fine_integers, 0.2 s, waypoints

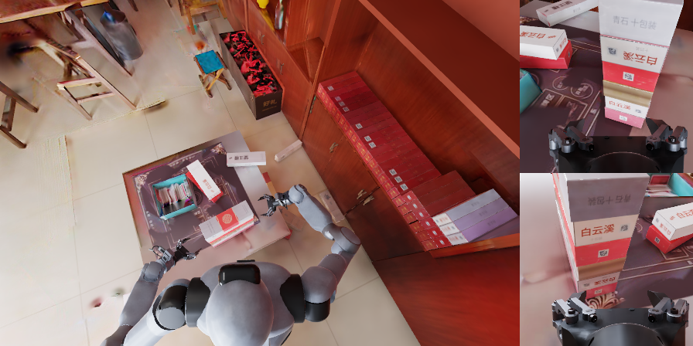R 462 -58 146, -1 70 -71, 98 14 13, 89. L 265 314 145, 52 -47 -71, -67 -74 0, 89. Camera 40 -42 1551, 42 -2 -91, -4 -100 0
46173,-5830,14631,-16052,-19473,-7956,8913,26510,31359,14486,24962,-9586,10305,8902

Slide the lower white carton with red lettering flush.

done
